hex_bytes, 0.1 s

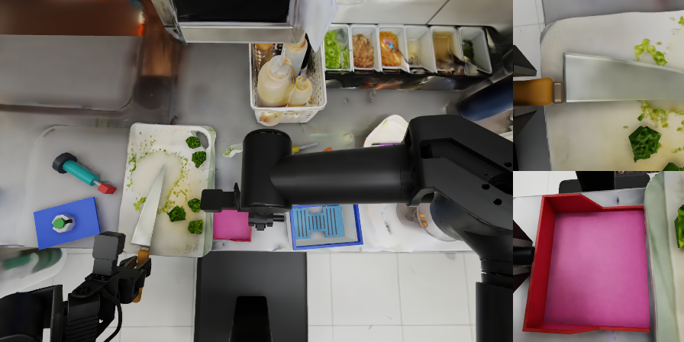R 19 674 -31, 2 97 -26, 3 26 97, 18. L -287 668 -146, 2 98 21, 99 1 -14, 29. Camera 707, 1 99 14, 100 -1 0

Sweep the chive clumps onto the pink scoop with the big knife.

800800800800800800FFF7DD8057FD800800800D1F
